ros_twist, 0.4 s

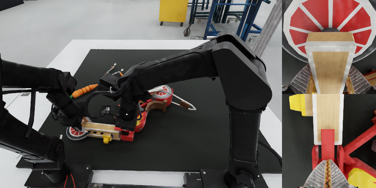R 160 78 87, 10 17 -98, 99 -9 8, 0. L 179 245 62, 3 -31 -95, 99 -10 6, 31. Camera -195 -3 566, 75 4 -66, 4 -100 -1

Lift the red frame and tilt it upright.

right_twist: {linear: {x: 0.000, y: 0.000, z: 0.000}, angular: {x: 0.00, y: 0.00, z: 0.00}}
right_gripper: {position: 0.001}
left_twist: {linear: {x: -0.001, y: -0.019, z: 0.000}, angular: {x: 0.00, y: 0.00, z: 0.00}}
left_gripper: {position: 0.000}
